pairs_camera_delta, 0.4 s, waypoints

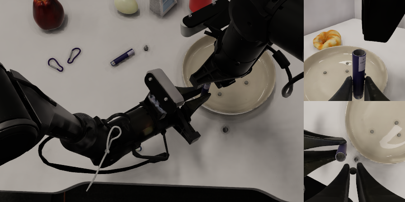R 121 -40 614, -5 33 94, 86 -47 21, 7. L 95 -13 671, 82 -39 43, 55 76 -36, 12. Camera 715, -2 -41 -91

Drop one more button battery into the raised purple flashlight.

R: position x=-8 y=+2 z=-5 rotation rx=+0.6 ry=+0.4 rz=+0.0 grip=-7 | L: position x=+0 y=+0 z=+0 grip=-12
